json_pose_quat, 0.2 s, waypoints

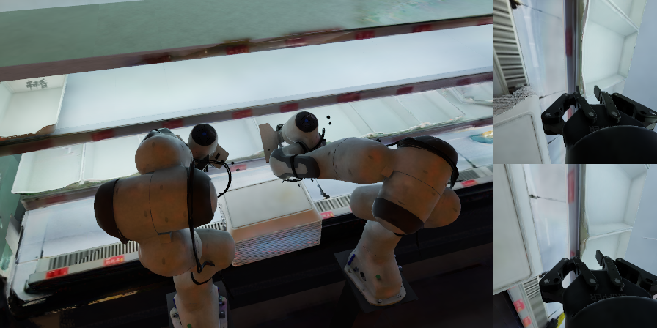R 428 -96 275, 62 0 -79, 79 -1 62, 44. L 438 211 278, 61 0 -79, 79 1 61, 40. Camera -560 295 1135, 72 -19 -67, -26 -97 0
{"right": {"position": [0.428, -0.096, 0.275], "rotation": [0.231, 0.673, 0.664, 0.231], "gripper": 0.044}, "left": {"position": [0.438, 0.211, 0.278], "rotation": [0.229, 0.667, 0.671, 0.230], "gripper": 0.040}}

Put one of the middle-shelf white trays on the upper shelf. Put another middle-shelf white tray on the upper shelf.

{"right": {"position": [0.441, -0.095, 0.259], "rotation": [0.230, 0.669, 0.667, 0.232], "gripper": 0.038}, "left": {"position": [0.446, 0.205, 0.268], "rotation": [0.228, 0.664, 0.674, 0.231]}}
